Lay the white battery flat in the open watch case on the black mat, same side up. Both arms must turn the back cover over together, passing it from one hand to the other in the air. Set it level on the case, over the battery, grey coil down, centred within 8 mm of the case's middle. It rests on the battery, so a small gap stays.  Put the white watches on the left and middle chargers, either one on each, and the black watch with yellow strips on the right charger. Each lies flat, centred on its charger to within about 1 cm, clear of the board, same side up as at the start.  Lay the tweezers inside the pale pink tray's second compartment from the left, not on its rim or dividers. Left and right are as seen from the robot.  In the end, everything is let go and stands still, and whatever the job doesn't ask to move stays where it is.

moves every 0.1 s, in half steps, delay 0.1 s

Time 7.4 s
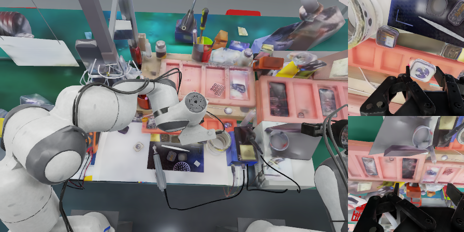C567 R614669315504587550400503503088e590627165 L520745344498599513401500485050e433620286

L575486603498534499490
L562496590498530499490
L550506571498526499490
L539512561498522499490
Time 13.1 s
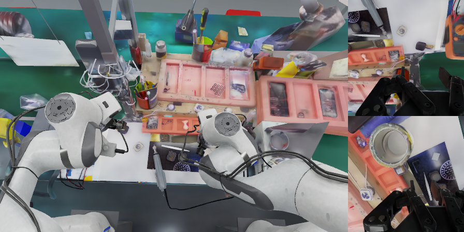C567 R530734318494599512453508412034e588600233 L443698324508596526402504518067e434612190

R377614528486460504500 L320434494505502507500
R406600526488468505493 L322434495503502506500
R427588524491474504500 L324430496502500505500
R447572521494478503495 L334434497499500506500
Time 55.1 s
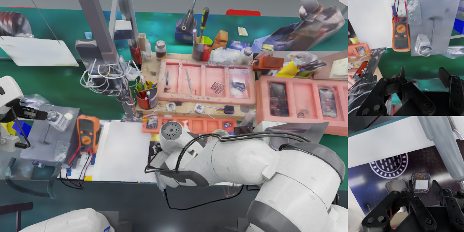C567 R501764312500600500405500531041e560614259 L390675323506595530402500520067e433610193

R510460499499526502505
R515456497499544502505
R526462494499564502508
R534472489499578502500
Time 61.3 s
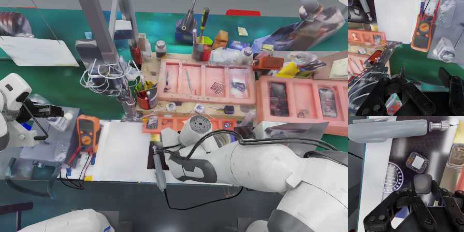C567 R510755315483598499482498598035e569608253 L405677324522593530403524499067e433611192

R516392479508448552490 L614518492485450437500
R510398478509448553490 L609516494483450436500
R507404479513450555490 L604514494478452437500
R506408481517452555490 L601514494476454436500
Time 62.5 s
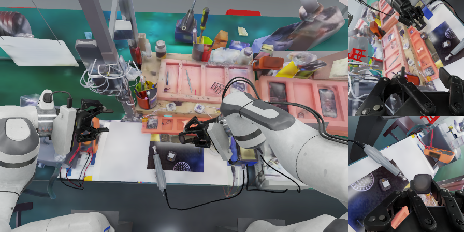C567 R510718319417555490451436560035e589600243 L452681321577557527477566428067e427610192

R502414492536478559490 L587520500445476442500
R501416494536480559490 L584520501443480441500e476466569
R500420496533484555490 L581520502441484442500
R501426498531486551490 L580522503440486444500
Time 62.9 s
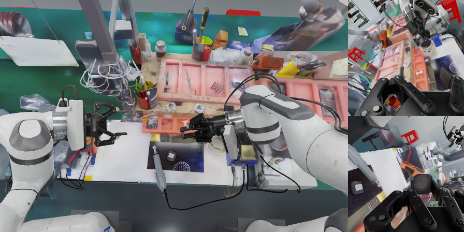C567 R510705320405530489469413539035e591600244 L465682320589539522502547412071e424606198

R500436500525490541490 L582524504437488444500
R500442500520492534490 L584526505436492446500
R498452499513494526490 L596528505437496449500
R500458496509494521490 L607530505438498452500
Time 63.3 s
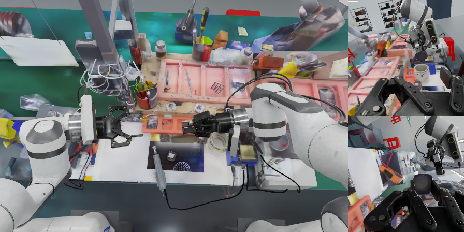C567 R510694321401509489489403522035e591601247 L480683319598515516514511402071e421601213

R501464494506494517490 L612532509448500462500
R502470492504494514490 L614530513456502471500
R502476492500494512490 L600526517472500484500
R502480492500494509490 L590522520483498493500
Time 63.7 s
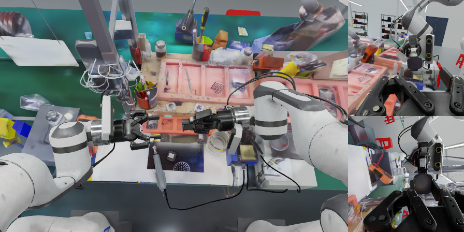C567 R509690322401503489495402517035e591601248 L494685318599502512512488401071e420599226

R503486490496496507490 L571518521492496498500
R501492489495496504490 L557518520495496502500
R502496488494496503490 L544522520497494505500
R502496488495494502490 L537524520499494506500
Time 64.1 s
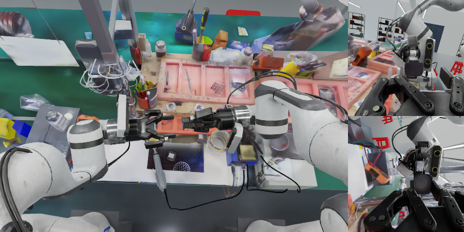C567 R509688323401501489497401515035e591601248 L505685319599497510509483402071e422598233

R503498486495494502490 L531524519499492506500
R503498486495494502490 L526526519499492506500
R502500488495496502490 L521526516498492508500
R501502489496496500490 L517528514500492509500
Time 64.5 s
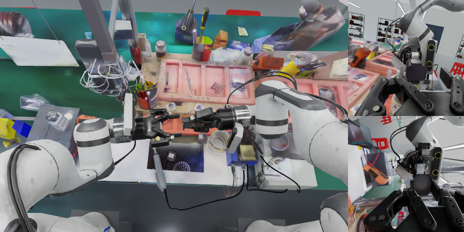C567 R509687322401500489498401515035e591601248 L510684319599497510509482402071e423599235

R501502489496496500490 L510526515500492509500
R500502491 L507526513501492507500
R499500493 L502526513501492507500
R500500496 L502526513501492507500
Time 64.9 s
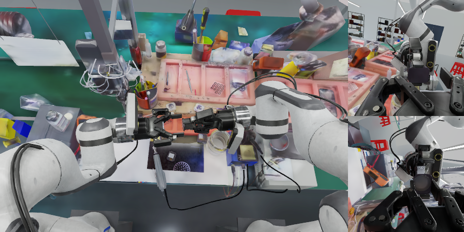C567 R510688321401499487499401517035e591602249 L512685320599497510509482402071e423599235

L500526512501492507500
L500524512501492507500
L501520510501494507500
L502514505
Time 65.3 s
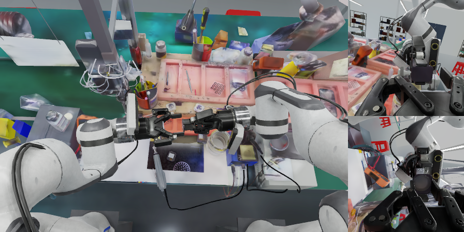C567 R510688321401499487498402518035e591602249 L512687321599499512512482402071e424599236

L501508503
hold
hold
hold
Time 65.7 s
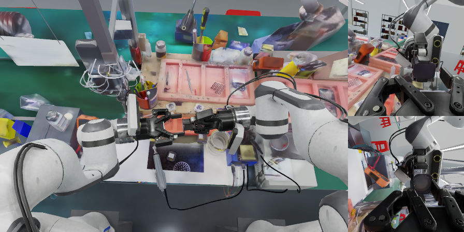C567 R510688321401499487498402518035e591602249 L512688321599501513513483402071e424599236

hold
L499498497
L498498495
L499498493
L500498488
L499498490
L499498490
L498498492
L498498492
L498498492500500500460
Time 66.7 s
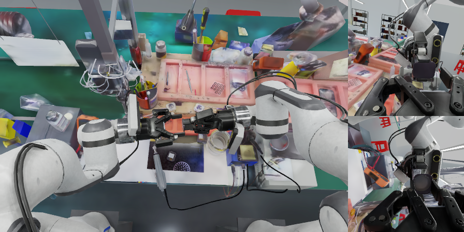C567 R510688321401499487498402518035e591602249 L512688321599501513513483402071e424599236

L498496492500500500460
L498496492500500500460
L497496494501500498460
L497496494501500498460
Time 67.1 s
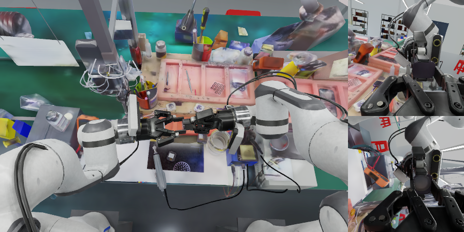C567 R510688321401499487498402518035e591602249 L512688321599501513513482402045e424599236

L495496497501498498460
L497496498501500498460
L497496498501500498460
L497496501
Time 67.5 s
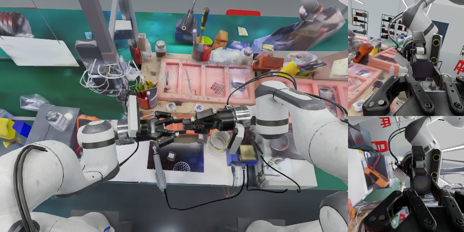C567 R510688321401499487498402517035e591602249 L512688320599501513513482402042e424599235

L497496501
L497496501
L497496501
L497496501
L497496501
L497496501
L497496501
L497496501
R499502502498500499535
R499502502498502499535
R499502502498502499535
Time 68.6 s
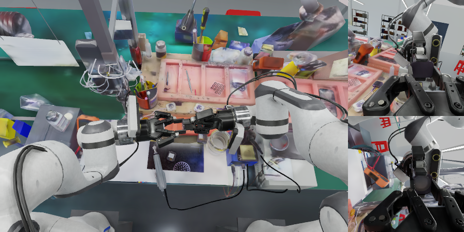C567 R510687321401499486498402518040e591602248 L512687320599500513513483402042e423599235

R501502503501502498526
R516496504501502498517 L502506497
R531492506501502498507 L503508495
R560470508 L492508493
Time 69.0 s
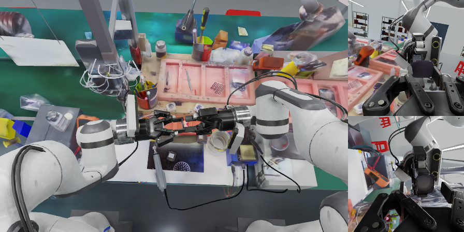C567 R510688321401500487498402518071e592601248 L511686320599499514513483402042e423599235

R583448507 L481508494
R599424507 L462516490500500512490
R605406505 L447524489504500518490
R591412500 L450552486507502536490
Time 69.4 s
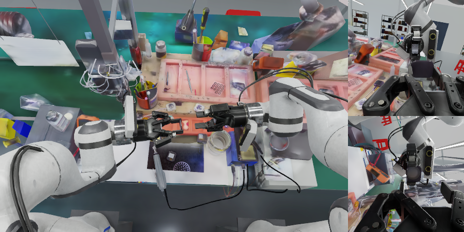C567 R521683324401501489497402518071e595600245 L509688320599501513513484402042e423599234

R576422499501494503500 L462578486510502551490
R555440496501494503500 L478596486514504565490
R540452497501494503500 L490604485516506571490
R530464499502494501500 L497604485516508575490
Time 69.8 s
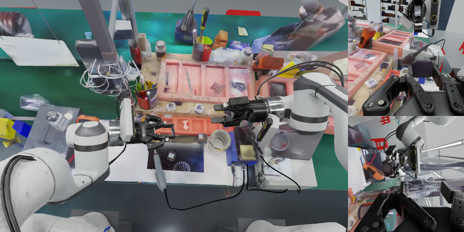C567 R534672325400501490498402518071e600599237 L503702317595528512514494401042e423599228

R524470497502492501500 L501600487516510575490
R523474496502492501500 L503594490515514577490
R520476497501494503500 L506590494513514576490
R515480497501494503500 L505588498511516575490
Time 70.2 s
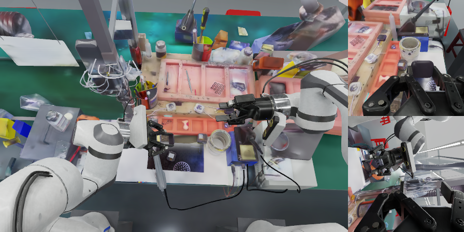C567 R536670325401501490497402518071e600599236 L501715314582557510508505400042e425599225

R512484495501494503500 L509590500509518574490
R507486495502494501500 L511598501508518573490
R507486495500494500500 L514602503506520572490
R507486495500494500500 L519606503504518566490
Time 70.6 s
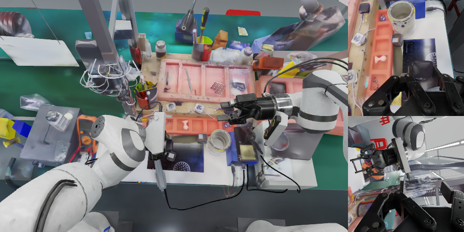C567 R537669325401500490498402518071e601599236 L498730312550586506491512401042e430599230

R507486495502494501500 L522606505503518561490
R506488497 L525600509500516550490
R503492499 L523594513499512543490e526526643
L524586514498510536490e523530636
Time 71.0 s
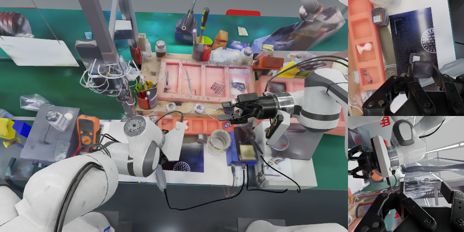C567 R538668325401500488498402517071e601599236 L497743310521598503477508403042e434600243

L527582513499508531490e525534628
R497502498 L530574512498506524490
R497504501 L533568507497504519490
R497504501 L532556504494504515490
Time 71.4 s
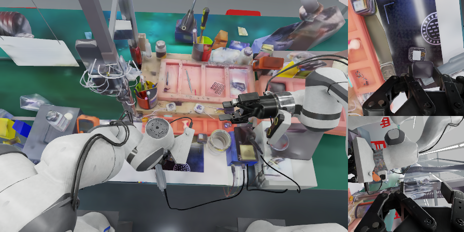C567 R538667325401500487498401517071e601599236 L497753311505600503470504405042e436603255

R497504501 L530546503495502513490
L528538504496500507490
L527534506
L525530505
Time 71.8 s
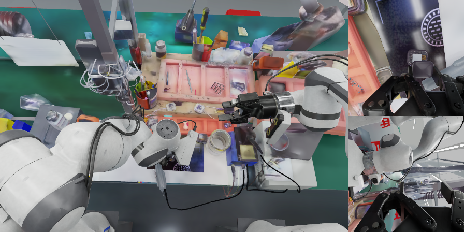C567 R538667324401500487498402517071e601599236 L497758311500600501468501405042e439606262

L522528505
L525524505
L528522504
L529520505
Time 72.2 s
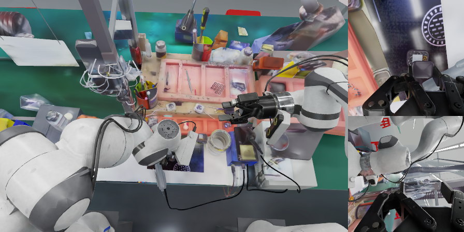C567 R538668324401500487497402518071e601599236 L497761311499600500468499405042e440608265

L529520505
L529516505
L529514505
L531512506
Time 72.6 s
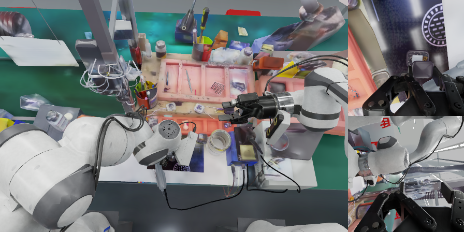C567 R538668324401500487497402518071e601599236 L497762310498600499468499405042e440608266

L531510506
L531510506
L526510503
L517508503
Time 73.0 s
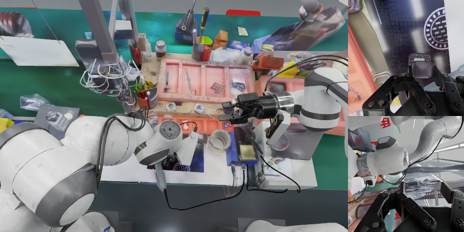C567 R538668325401500487497402518071e601599236 L499763311499600500469500405042e441609267

L508504502
hold
hold
L497496501
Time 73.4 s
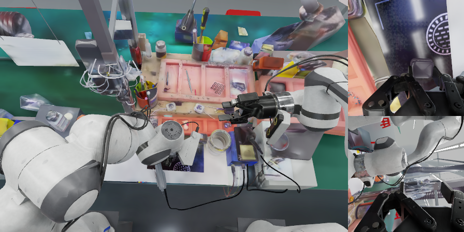C567 R538668325401500487497402517071e601599236 L501764311500600500470500405042e442610269

L498496499
L498496499
L498496499
L498496499
L498496499
L498496499
L498496499
L498496499500500500521
L498496499500500500521
L498496499500500500521
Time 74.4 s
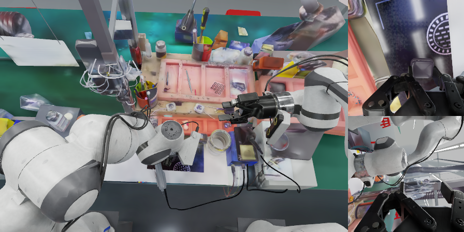C567 R538668325401500487497402517071e601599236 L501764311500600500470500405048e442610268

L497496498500500500514
L497482498500500500505
L495468497
L489438491499500502508
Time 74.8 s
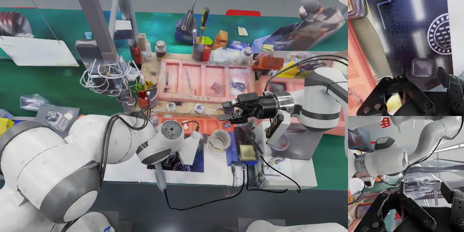C567 R538668325401500487498402517071e601599236 L501763312501600501469501405062e442609267

L479412484498500503508
L467394477498502503511
L458384472498502503505
L456400471498502503507
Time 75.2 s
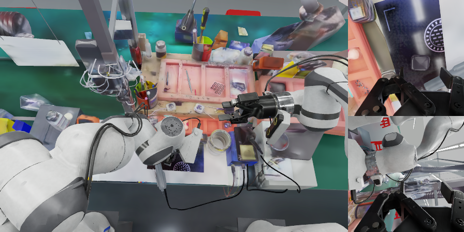C567 R538668325401500487498402517071e601599236 L501750311501600501470501405075e438604256

L458418472
L465446476
L475466479
L482484483
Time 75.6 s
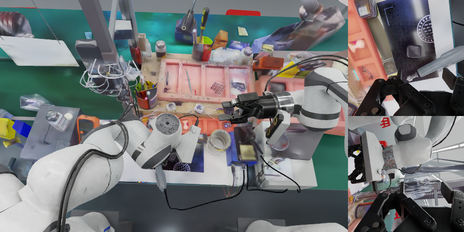C567 R538668325401500487498402517071e601599236 L497739309500600503470503405078e434600243

L490496485
L494500485494500499500
L496502486494500499500
L496502486494502499500
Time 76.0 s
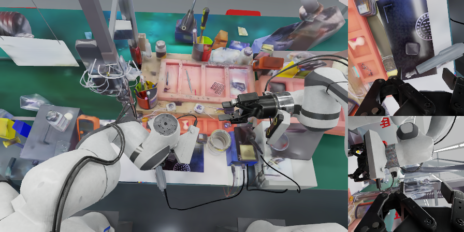C567 R538668325401500487498402517071e601599236 L496738309500600503470503405078e433600240

L497500489
L496500491
L496498495
hold
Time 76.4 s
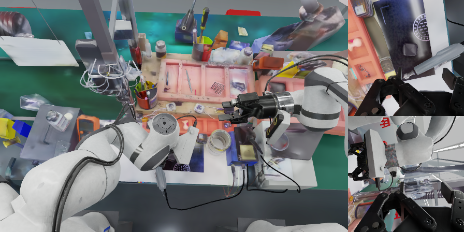C567 R538668325401500487498402517071e601599236 L496739308500600501469501405078e433600240

hold
hold
hold
hold
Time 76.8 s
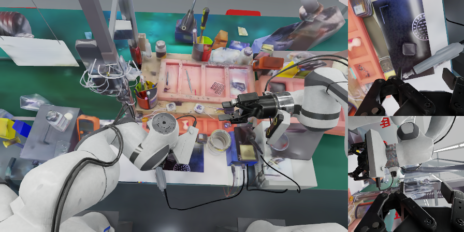C567 R538668325401500487498402517071e601599236 L495738307500600500469500405078e433600240

hold
hold
hold
hold
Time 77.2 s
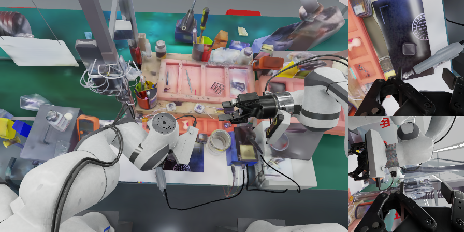C567 R538668325401500487498402517071e601599236 L495738307500600500469500405078e433600240

hold
hold
hold
hold
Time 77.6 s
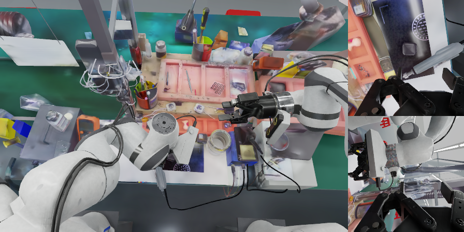C567 R538668325401500487498402517071e601599236 L495738307500600500469500405078e433600240

hold
hold
hold
hold
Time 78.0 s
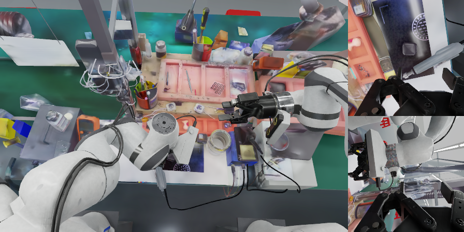C567 R538668325401500487498402517071e601599236 L495738307500600500469500405078e433600240

done
